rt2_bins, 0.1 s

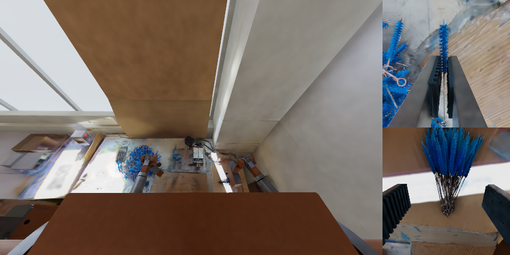R 321 -295 77, 0 0 -100, -100 -10 0, 70. L 388 284 58, 10 -7 -99, -62 -78 0, 5. Base. Camera 60 0 985, 66 0 -75, 0 -100 -1

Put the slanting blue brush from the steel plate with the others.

0 128 128 128 128 128 128 52 111 143 123 130 133 157 255 128 128 128
